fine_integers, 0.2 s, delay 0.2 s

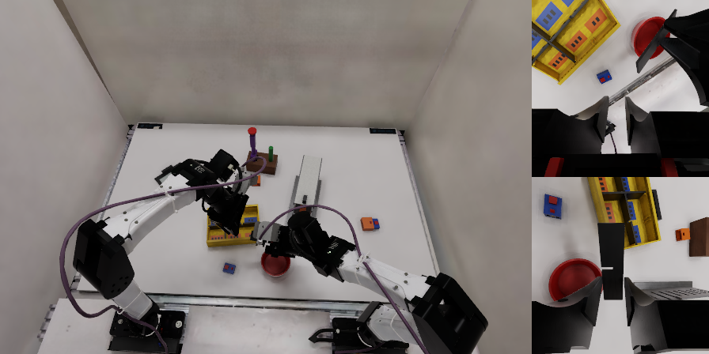R 225 -38 117, 36 72 -59, 91 -15 38, 27. L 234 82 165, 3 -36 -93, -49 -82 30, 23. Camera -127 -36 968, 56 3 -83, 4 -100 -1
22473,-3758,11660,-18016,-18499,-12485,2709,23423,8175,16473,27003,-7026,1702,2331

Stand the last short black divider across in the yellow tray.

23363,1353,14194,-10897,-21777,-16570,0,23489,8139,16548,26996,-7027,1742,2368
